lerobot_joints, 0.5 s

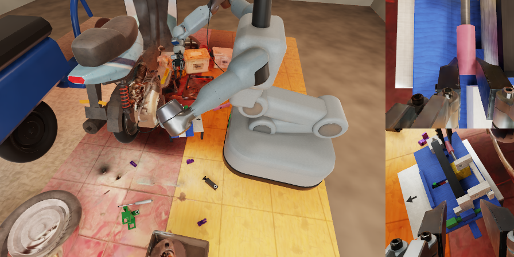R joints 33 36 -101 78 65 7 -62, 439 -189 338, -15 71 -69, 98 0 -20, 31. L joints -7 -46 91 -90 -63 17 15, 375 78 137, 4 -52 -85, -93 -34 17, 15. Camera 63 880 1126, 16 -63 -76, -97 -25 0
{"right_j1.pos": 32.5, "right_j2.pos": 35.9, "right_j3.pos": -101.1, "right_j4.pos": 77.6, "right_j5.pos": 64.7, "right_j6.pos": 7.0, "right_j7.pos": -62.1, "right_grip.pos": 30, "left_j1.pos": -6.9, "left_j2.pos": -45.7, "left_j3.pos": 91.2, "left_j4.pos": -90.3, "left_j5.pos": -63.4, "left_j6.pos": 16.6, "left_j7.pos": 15.3, "left_grip.pos": 14}

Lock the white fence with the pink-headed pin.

{"right_j1.pos": 32.5, "right_j2.pos": 35.9, "right_j3.pos": -101.1, "right_j4.pos": 77.6, "right_j5.pos": 64.7, "right_j6.pos": 7.0, "right_j7.pos": -62.1, "right_grip.pos": 31, "left_j1.pos": -6.9, "left_j2.pos": -46.6, "left_j3.pos": 90.8, "left_j4.pos": -90.1, "left_j5.pos": -64.0, "left_j6.pos": 17.3, "left_j7.pos": 14.8, "left_grip.pos": 0}
